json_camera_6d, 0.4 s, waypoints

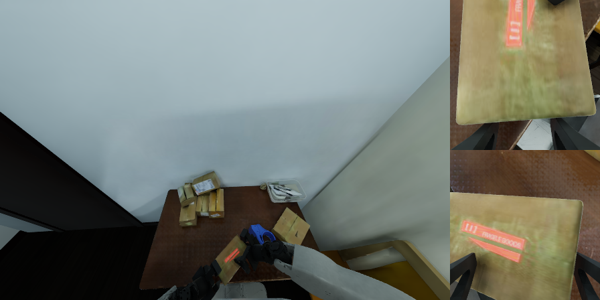R 78 493 611, -65 45 62, 55 -28 79, 89. L -41 567 566, 53 34 78, 63 46 -63, 47. Base. Camera 932, 0 -74 -67
{"right": {"position": [0.078, 0.493, 0.611], "rotation": [-0.525, -0.848, 0.066, 0.552, -0.280, 0.785], "gripper": 0.089}, "left": {"position": [-0.041, 0.567, 0.566], "rotation": [0.569, -0.822, -0.032, 0.630, 0.460, -0.626], "gripper": 0.047}, "base": [0.000, 0.000, 0.000]}

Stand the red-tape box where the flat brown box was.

{"right": {"position": [0.070, 0.495, 0.594], "rotation": [-0.522, -0.849, 0.079, 0.527, -0.248, 0.813], "gripper": 0.089}, "left": {"position": [-0.037, 0.556, 0.560], "rotation": [0.557, -0.829, -0.045, 0.627, 0.456, -0.631], "gripper": 0.047}, "base": [0.000, 0.000, -0.001]}
